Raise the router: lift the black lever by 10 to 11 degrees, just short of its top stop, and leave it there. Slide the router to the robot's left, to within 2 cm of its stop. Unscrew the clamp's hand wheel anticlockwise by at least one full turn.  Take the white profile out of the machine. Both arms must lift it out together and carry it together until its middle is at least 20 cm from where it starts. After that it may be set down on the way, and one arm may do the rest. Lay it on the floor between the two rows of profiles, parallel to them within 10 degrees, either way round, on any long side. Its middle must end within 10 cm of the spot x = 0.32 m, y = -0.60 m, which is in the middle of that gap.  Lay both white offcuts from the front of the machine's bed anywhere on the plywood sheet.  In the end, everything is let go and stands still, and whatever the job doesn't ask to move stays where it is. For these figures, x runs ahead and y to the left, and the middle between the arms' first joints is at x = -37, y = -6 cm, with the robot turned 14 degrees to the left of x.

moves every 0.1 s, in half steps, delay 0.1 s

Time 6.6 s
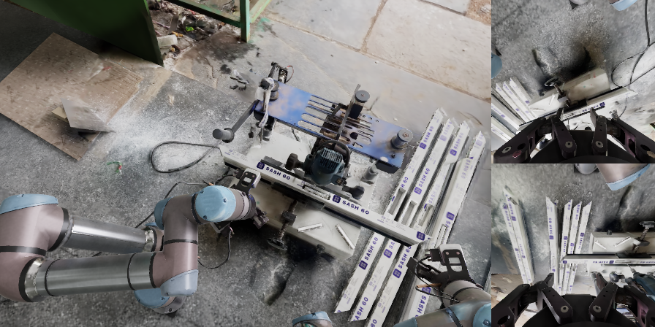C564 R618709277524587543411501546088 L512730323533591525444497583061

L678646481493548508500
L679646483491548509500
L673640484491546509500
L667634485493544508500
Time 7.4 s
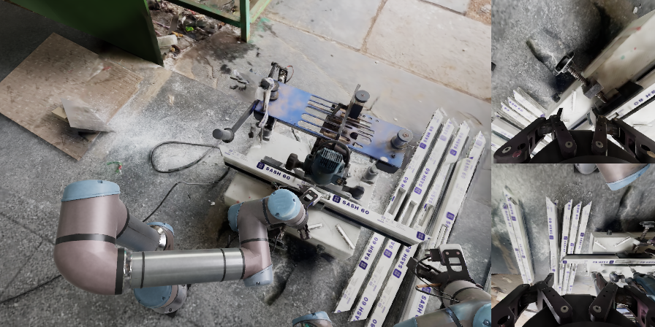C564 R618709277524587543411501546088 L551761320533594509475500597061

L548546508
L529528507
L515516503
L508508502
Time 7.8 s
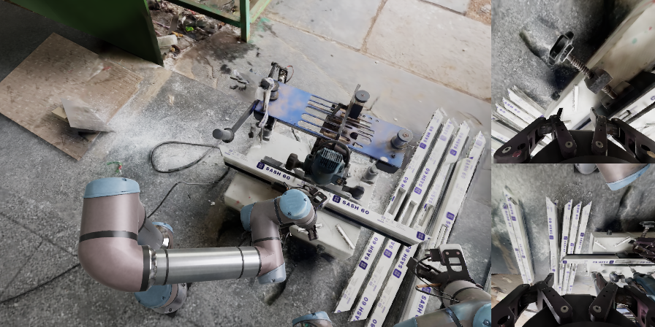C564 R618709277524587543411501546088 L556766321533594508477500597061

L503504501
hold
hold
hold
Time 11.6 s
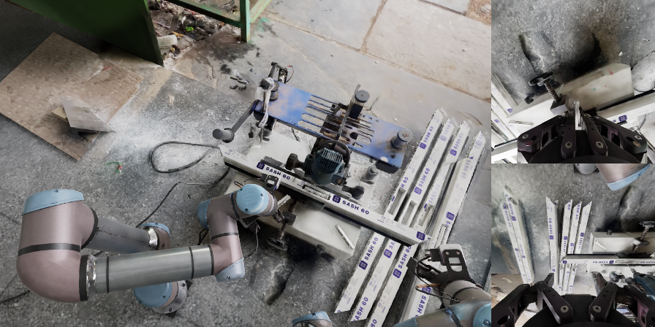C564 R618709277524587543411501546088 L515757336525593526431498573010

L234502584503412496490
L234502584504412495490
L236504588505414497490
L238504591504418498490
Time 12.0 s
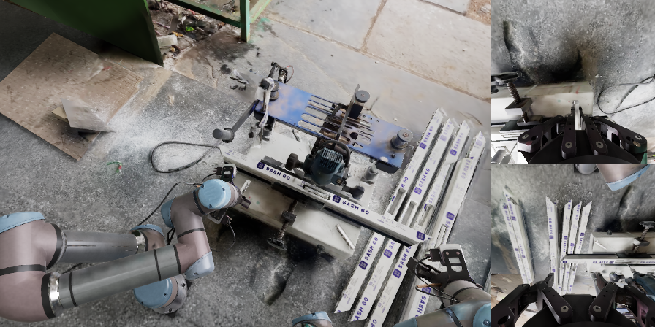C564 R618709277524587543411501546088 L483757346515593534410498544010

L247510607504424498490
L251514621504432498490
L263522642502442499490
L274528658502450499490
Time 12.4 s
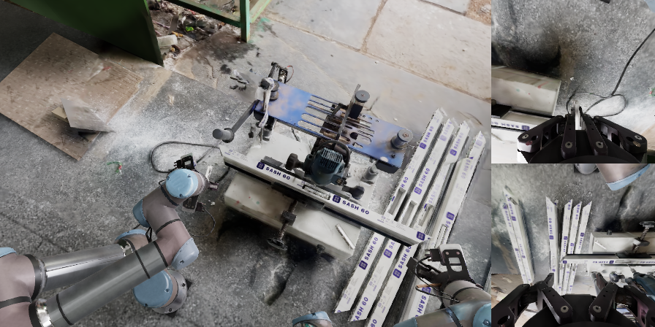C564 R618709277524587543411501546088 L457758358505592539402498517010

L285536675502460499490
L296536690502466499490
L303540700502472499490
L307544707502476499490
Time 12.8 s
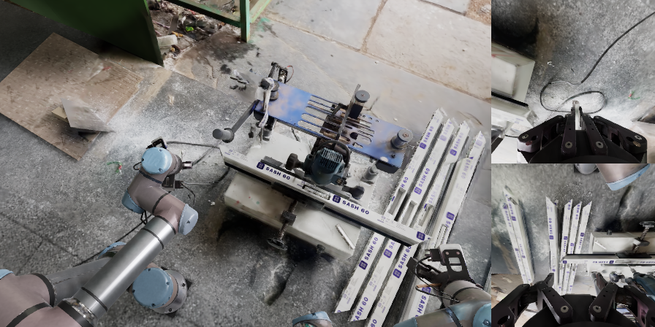C564 R618709277524587543411501546088 L432762378498592539400498499010

L309546710502478499490
L310548712504478498490
L310548712504480498490
L310548712504480498490
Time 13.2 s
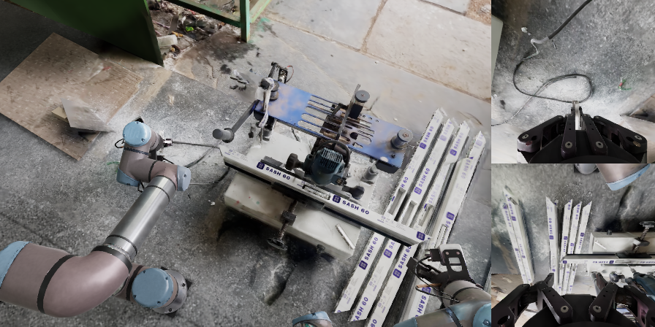C564 R618709277524587543411501546088 L407768407494592539401498488010

L310548712502480499490
L312548711502480499490
L313548713502478499490
L313546713502478499490
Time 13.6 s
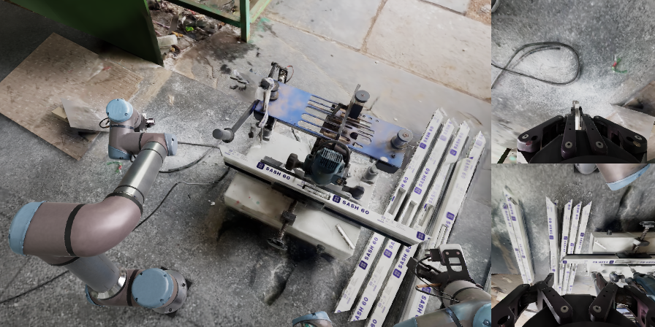C564 R618709277524587543411501546088 L388773429491592539402499481010

L313548710502478499490
L313548710502480499490
L315548709502480499490
L316548706502480499490
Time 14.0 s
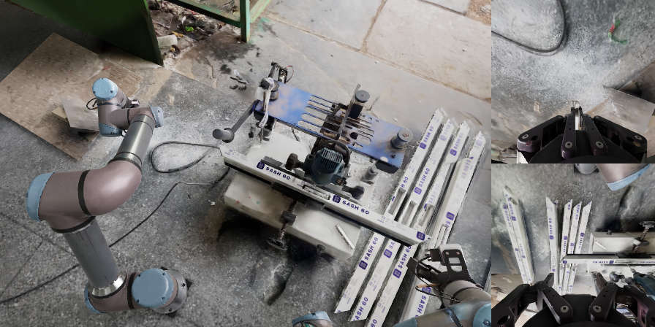C564 R618709277524587543411501546088 L366779455488591539404499472010

L332554691502482499490
L349558675500484500490
L373570653500488500490
L393580635500492500490
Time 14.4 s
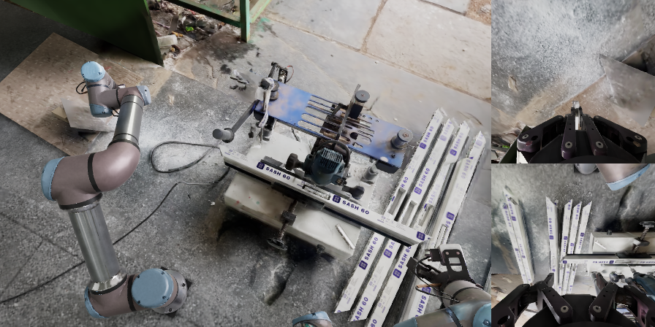C564 R618709277524587543411501546088 L344786481485591538406499465010

L412590618
L424596607
L443588583
L456578562
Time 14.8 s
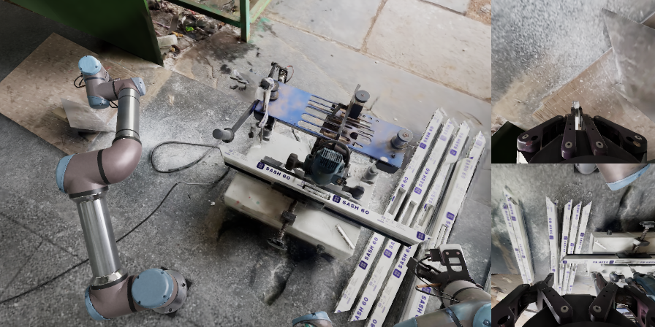C564 R618709277524587543411501546088 L335795494484591537407499463010

L473562538
L482550521
L490534510499500498525
L493520504499500498525
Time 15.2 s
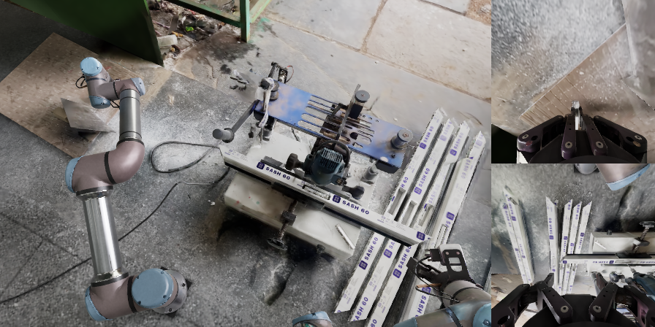C564 R618709277524587543411501546088 L331804500484591537407499463010

L496510502502500499525
L496504500502500499525
L497502499502500499514
hold
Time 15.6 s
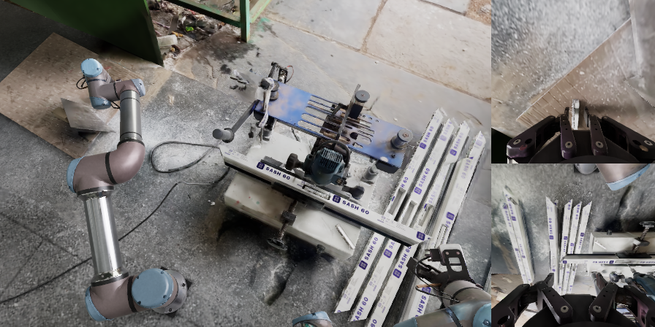C564 R618709277524587543411501546088 L331806501485591537407500463035

hold
L497496499
L498494501
L498492501
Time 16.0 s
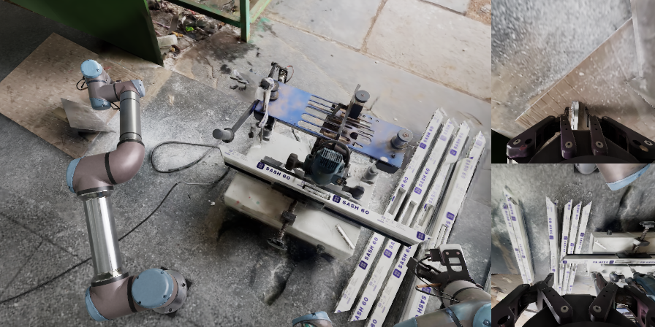C564 R618709277524587543411501546088 L330806500485591538407500463035

L501494502
L501496502
hold
hold
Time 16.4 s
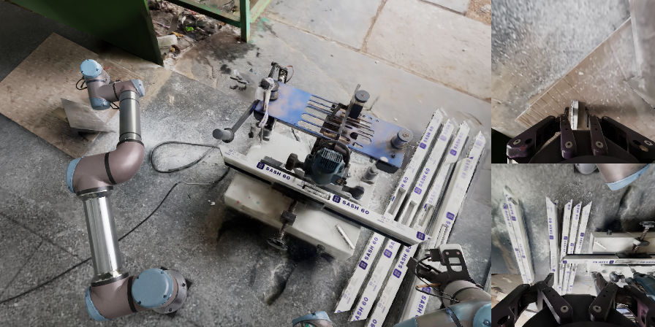C564 R618709277524587543411501546088 L330806500485591538407500463035

hold
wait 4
L503490494
L505476488
L514450475500500500526
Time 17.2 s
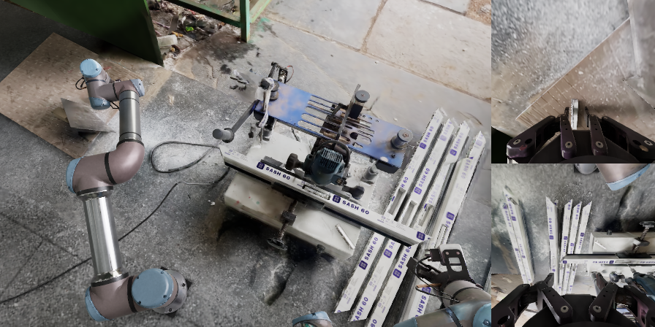C564 R618709277524587543411501546088 L330805500485591538407500463035

L520426462500500500526
L543408432500500500526
L565396406500500500525
L590390376500500500511
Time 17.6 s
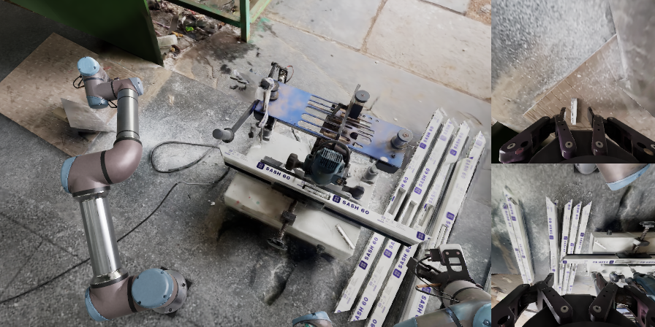C564 R618709277524587543411501546088 L332798496485591538407500463056

L609388352
L629398330
L645408315497500499500
L658424304
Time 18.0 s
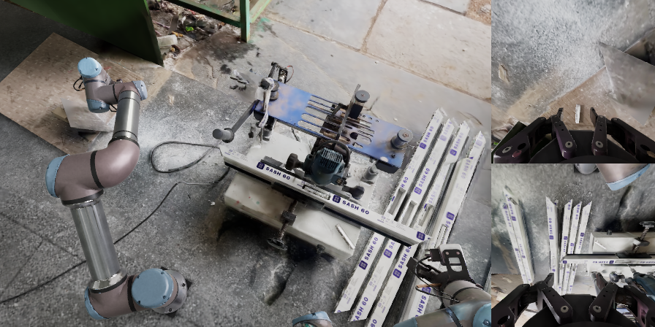C564 R618709277524587543411501546088 L344784480485591537407500462061

L668436298
L672446293497498499500
L674452292
L676454291496498497500
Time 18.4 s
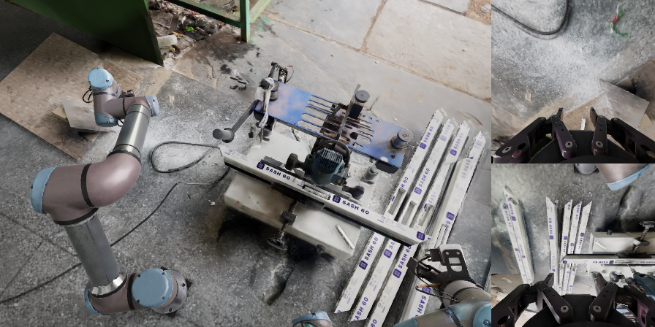C564 R618709277524587543411501546088 L366775453485592536408500462061

L676456291
L676456291
L675456294496498497500
L674458292
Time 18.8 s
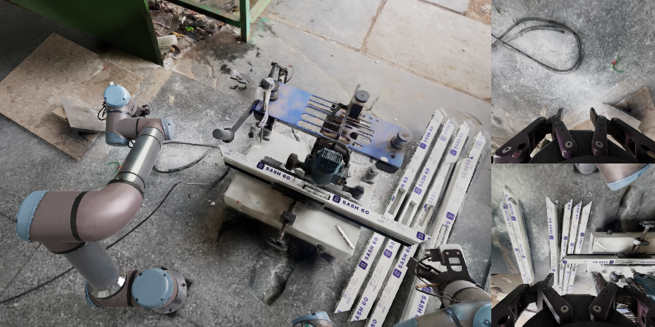C564 R618709277524587543411501546088 L385770432485592535408500461061

L674458292495498498500
L674458292
L674460292
L672460293496498497500
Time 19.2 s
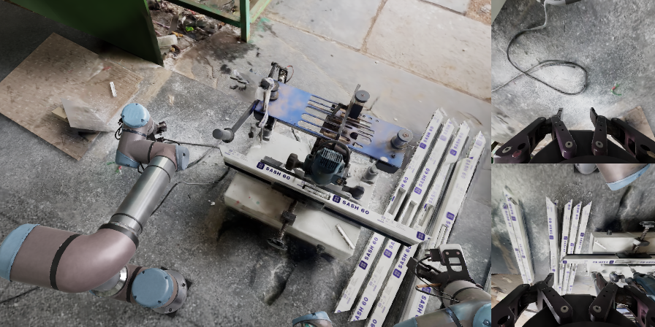C564 R618709277524587543411501546088 L409763404486593533408500460061

L672460293
L673460295496498497500
L675462298495498498500
L684466305495498498500
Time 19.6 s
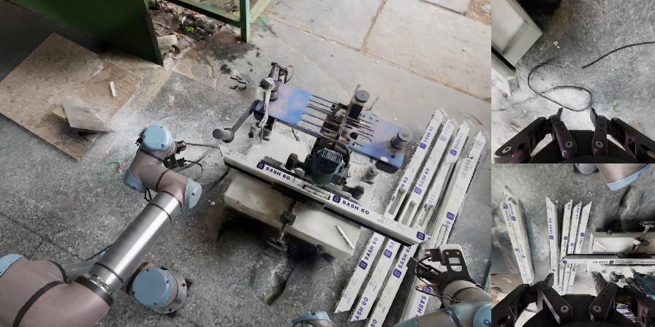C564 R618709277524587543411501546088 L428758383486594532409501460061

L689470311494498497500
L700478324492496498500
L709482332492496498500
L720488347491496496500
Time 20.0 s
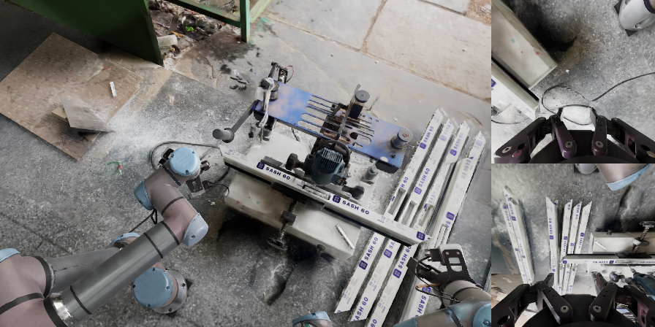C564 R618709277524587543411501546088 L451754361487595529409501459061

L730492358491494496500
L737496367488494495500
L742500372488494495500
L746502374487494493500
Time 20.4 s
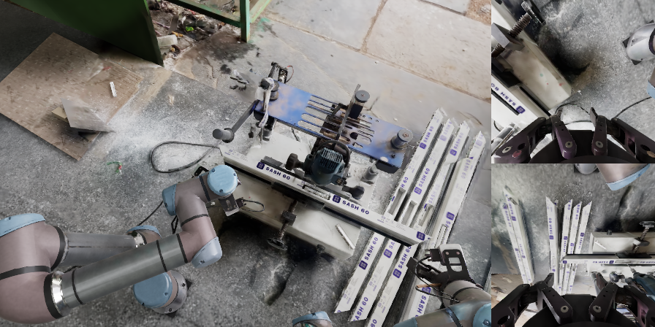C564 R618709277524587543411501546088 L482753342489596525410501456061

L747504376487494493500
L748506378487494493500
L750506378487494493500
L751510385487494493500
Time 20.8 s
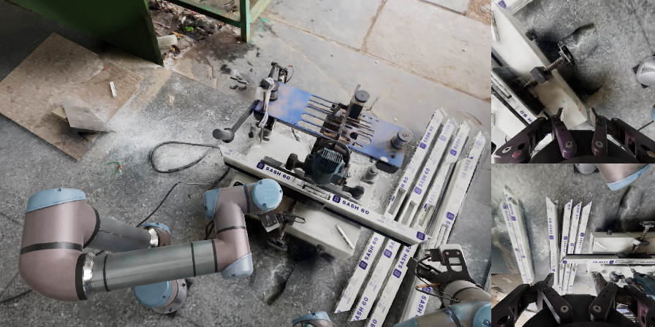C564 R618709277524587543411501546088 L511753328491598520411501454061

L752514391486494496500
L746522408488494495500
L740528423488494495500
L734538442488494495500
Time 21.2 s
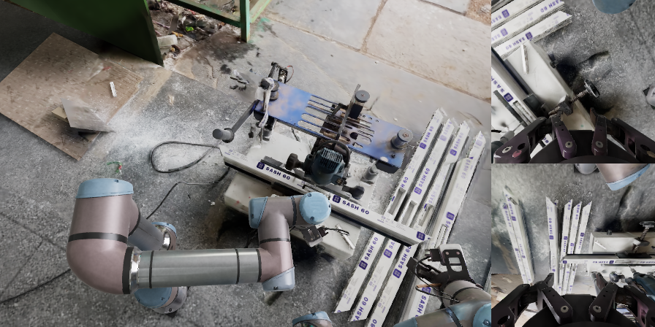C564 R618709277524587543411501546088 L537754317492599515412500452061

L730544455488496495500
L721546467490496494500
L710548475491496496500
L681548482494496497500
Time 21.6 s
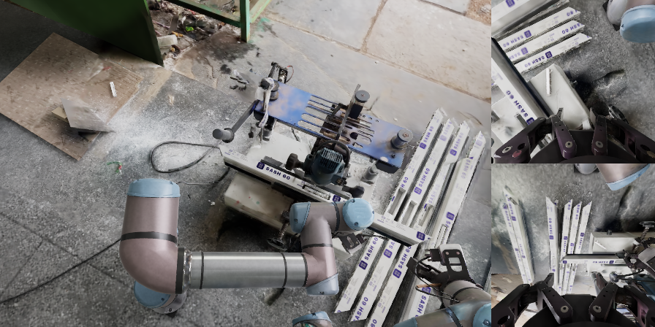C564 R618709277524587543411501546088 L568759311494599510414500450061

L657548488495498498500
L622542491
L595538494
L563528495
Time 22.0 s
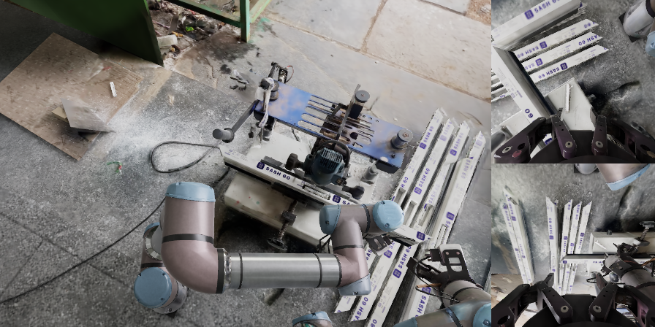C564 R618709277524587543411501546088 L584764310495600508414500449061

L538518495
L520512496
L510508497
L505506497
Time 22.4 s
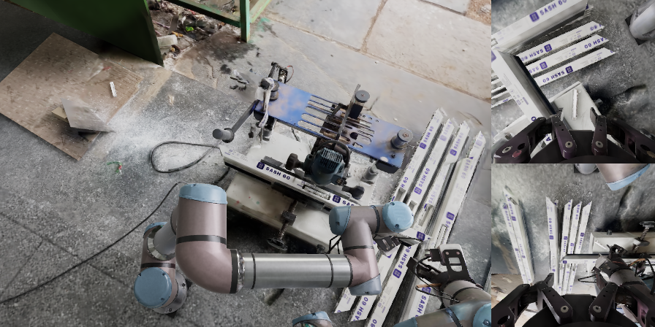C564 R618709277524587543411501546088 L590766310495600508414500449061

L503504496
L503502496
hold
hold
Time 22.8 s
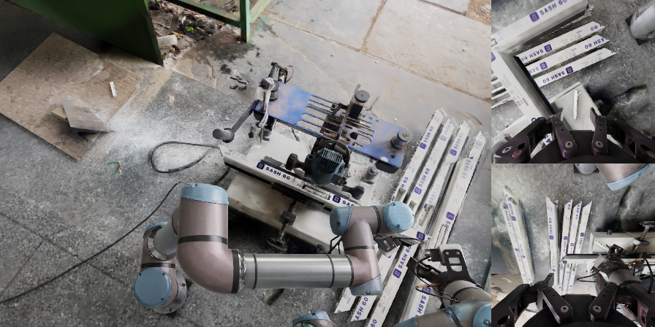C564 R618709277524587543411501546088 L591767310495600508414500449061

hold
hold
hold
L498512501500500500475
L497526504500500500475
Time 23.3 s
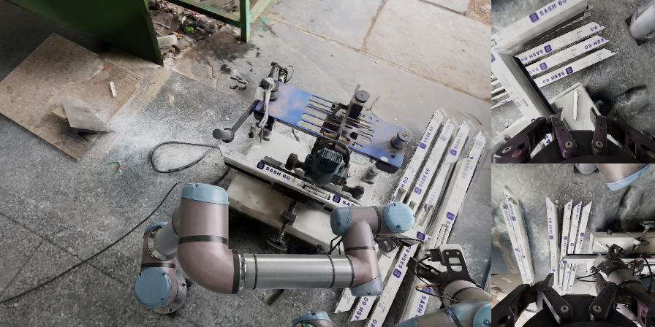C564 R618709277524587543411501546088 L591767310495600507414499449061

L497546504500500500475
L497566506
L495574507500500500491
L496576509
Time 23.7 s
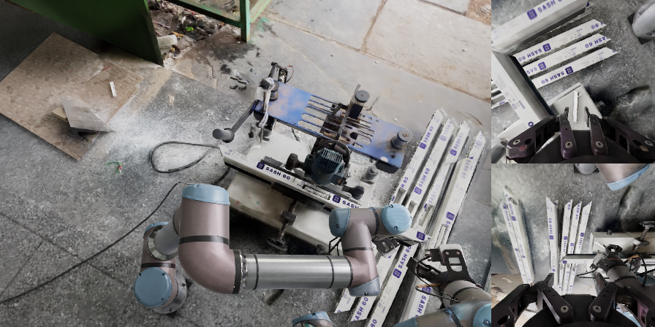C564 R618709277524587543411501546088 L591772310495600507414500449036

L496564509
L496552509
L496538509
L496528509
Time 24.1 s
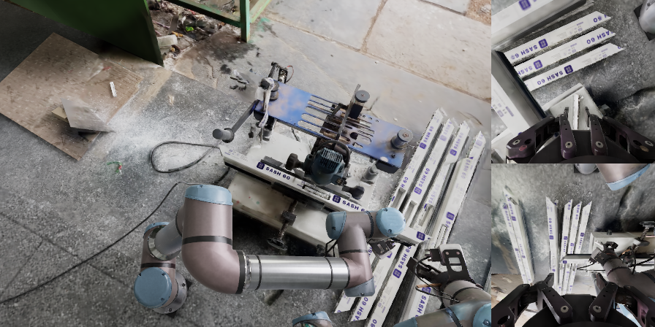C564 R618709277524587543411501546088 L591779310495600507414500449036

L495518507500498500463
L497512506500498500463
L497508506500498500463
L497506506
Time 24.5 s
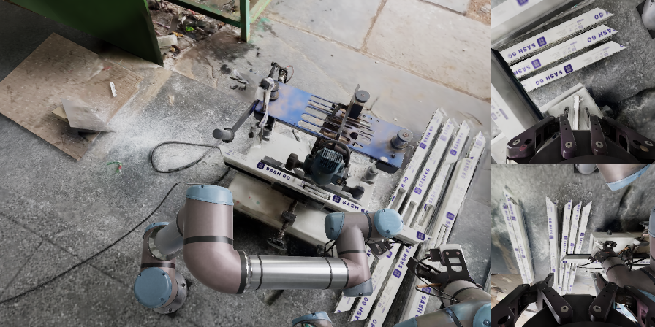C564 R618709277524587543411501546088 L591781310495600507414500449021

L497504506500498500479
L497504506500500500491
L497502506500500500491
L496502505501500502491
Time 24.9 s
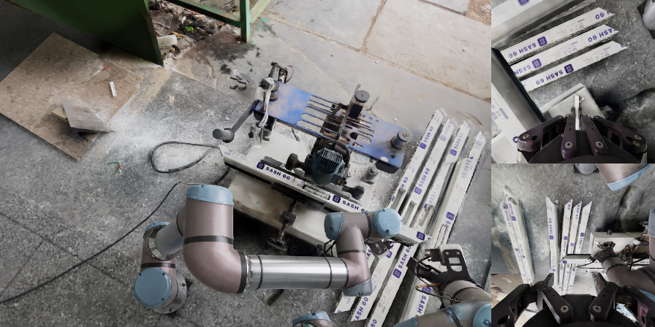C564 R618709277524587543411501546088 L591781310496600507414500449009

L496502505
L496502505
L496502505
L497502504
L497502504
L497502504
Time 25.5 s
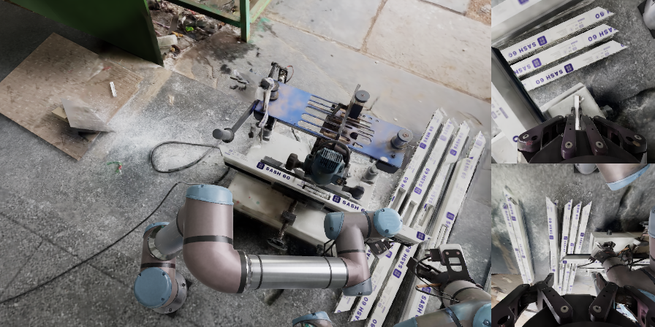C564 R618709277524587543411501546088 L590781311495600508414500449009

L495490503
L492476502
L487440500
L481406499
L472376499
L463360499
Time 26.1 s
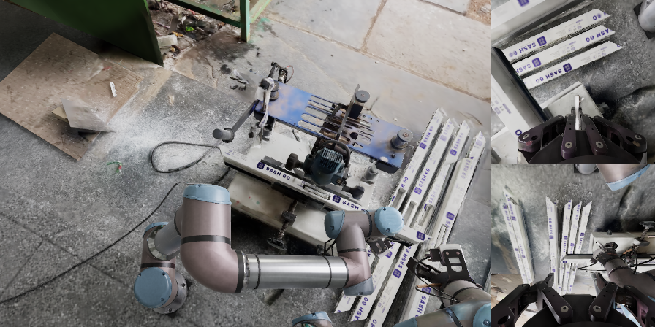C564 R618709277524587543411501546088 L589776311494600508414499449009

L431374503
L401392506502502499491
L352420512504502500491
L311444516506504503491
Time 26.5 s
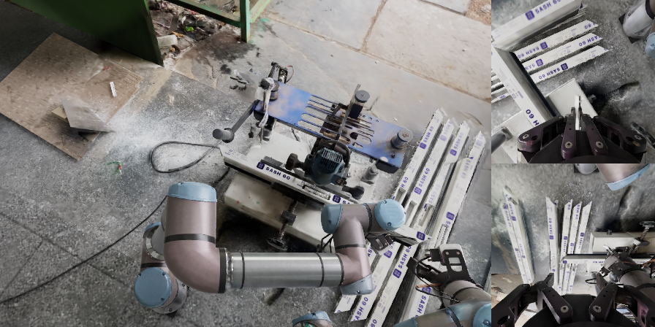C564 R618709277524587543411501546088 L582762311495600508414499449009

L278460522508504502491
L259470526509504504491
L249480536508504502491
L245486545508504502491
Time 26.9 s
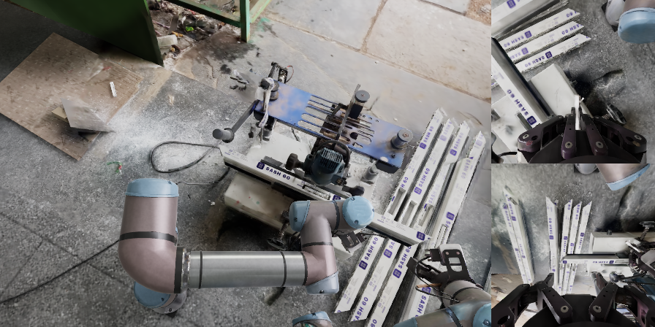C564 R618709277524587543411501546088 L557756313493599511413500450009

L244494561506504503491
L245498572506506503491
L247504582506504503491
L246506589507504505491
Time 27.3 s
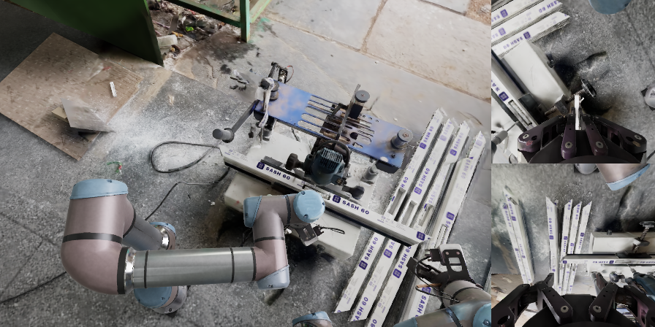C564 R618709277524587543411501546088 L527755319492599514413500451009

L246510594507504505491
L247510596506504503491
L248510597506504503491
L248510597508504502491
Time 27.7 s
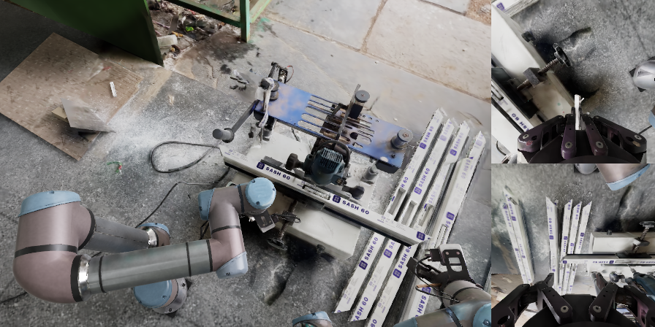C564 R618709277524587543411501546088 L497756331491598516412500453009

L250512601508504502491
L253514606506504503491
L258518617506504503491
L263520626506504503491
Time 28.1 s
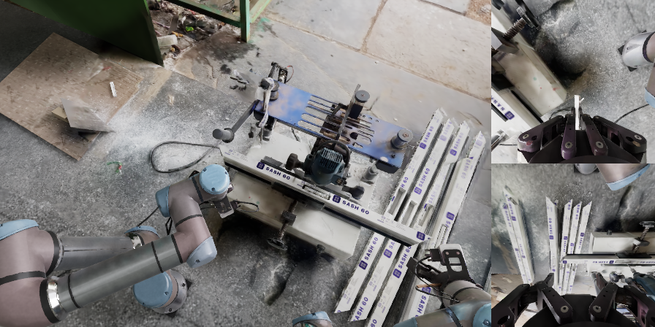C564 R618709277524587543411501546088 L467757343490598519411500454009

L270524642506504503491
L276528653505502502491
L283534667
L291538677504502503491
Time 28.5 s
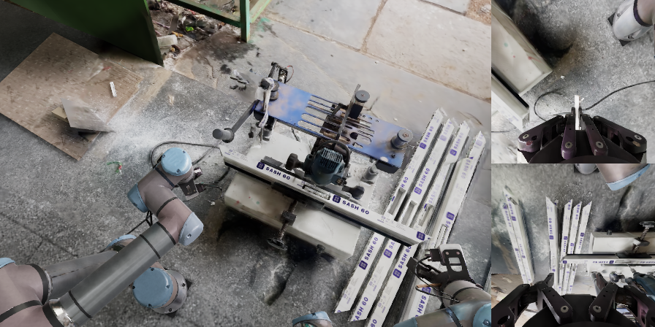C564 R618709277524587543411501546088 L437761363489597522410500456009

L297538687
L299540692
L300542694
L301544696504502503491
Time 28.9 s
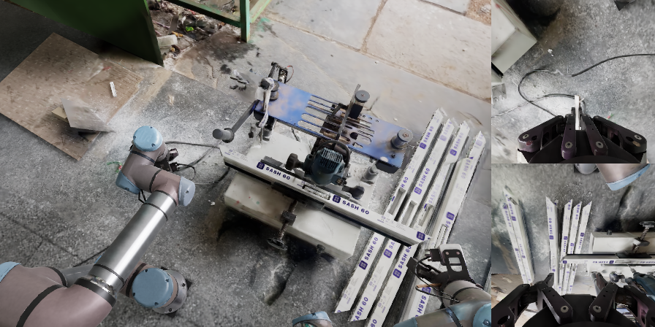C564 R618709277524587543411501546088 L416765382489597522410500456009

L302544698
L304544697
R500504504498506505460 L304544697
R500508509499510510460 L304544697503502501491
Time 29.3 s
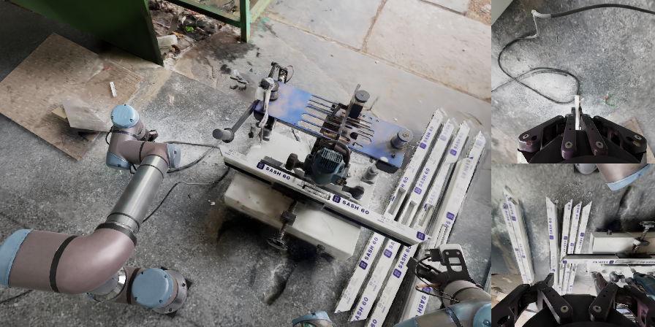C564 R618709277524587543411501546088 L394770406488597523410500457009

R500520525494524523460 L304546697
R500528538492538536490 L304546697
R500544559489558556460 L304546697504502503491
R501556577484576572460 L306546696
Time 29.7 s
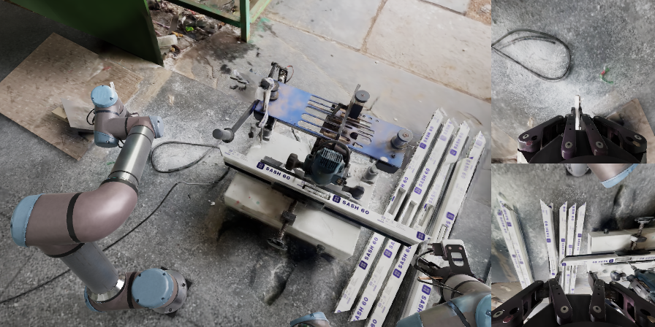C564 R618711279520590539416495554053 L371775430488596524410500457009

R500568593481592587460 L307546695
R500576605478602598460 L311546693
R499582612476608604464 L329552676503502501491
R496584616476612606479 L348558661
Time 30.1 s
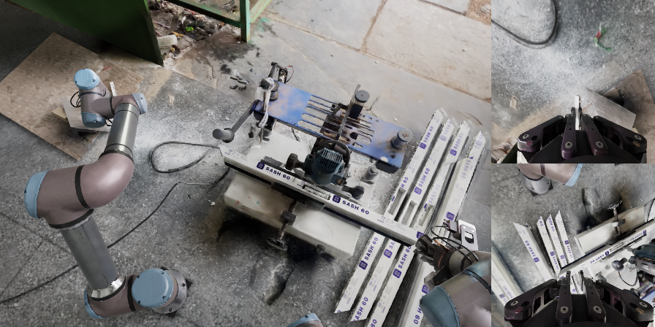C564 R619718290500595530445475580015 L348781453488596525409499457009

R493584622476612606491 L374570641
R488584625476610606493 L396580627
R476580629477600596500 L413588613
R464578631481590587500 L426594603
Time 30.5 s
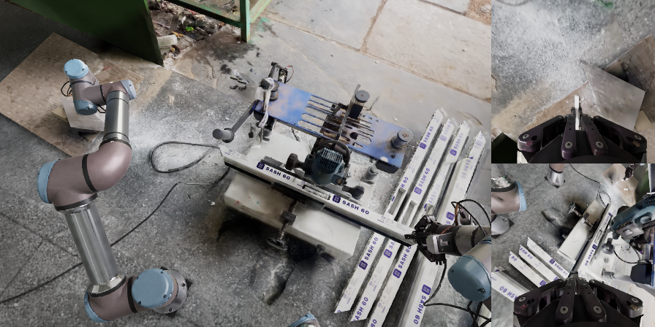C564 R618730306467590529507472596000 L331790473488596526409500458009

R451574633482578576500 L445584580
R442570633486568567500 L460574560
R440566625487560559500 L474560537
R439562619489552551500 L485548522
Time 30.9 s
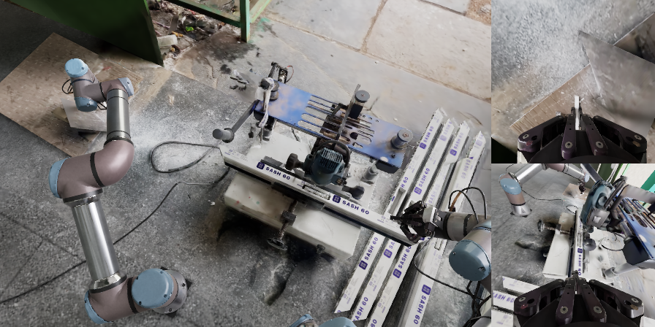C564 R612738322451579536544486589000 L325800483488596526409500458009

R449550596491542541500 L490532510500500500526
R459540575492532532500 L494520506500500500526
R474526548495520521500 L496510502500500500526
R484516529498512513500 L496504502500500500526
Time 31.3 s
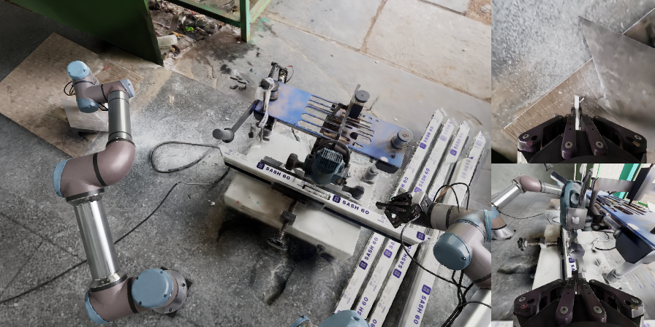C564 R606744333445572542559498580000 L324804484488596526409500458020

R492510515499506507500 L498500501500500500514
R495506507
R497504504
hold
